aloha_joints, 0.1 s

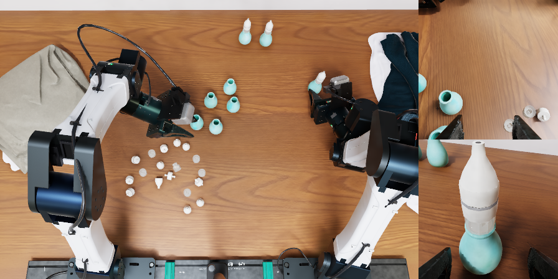R joints -14 128 43 62 -26 -10, 476 -289 31, 91 22 -35, 24 -97 0, 59. L joints -7 112 80 -64 55 97, 322 68 142, -16 -80 -58, -98 19 0, 38. Camera 24 30 908, 33 -1 -94, 0 -100 1
[-0.126, 1.963, 1.402, -1.112, 0.956, 1.687, 0.40, -0.237, 2.230, 0.751, 1.086, -0.448, -0.172, 0.61]

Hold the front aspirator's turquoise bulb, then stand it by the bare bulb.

[-0.126, 1.963, 1.402, -1.112, 0.956, 1.687, 0.40, -0.218, 2.254, 0.779, 1.067, -0.442, -0.158, 0.62]
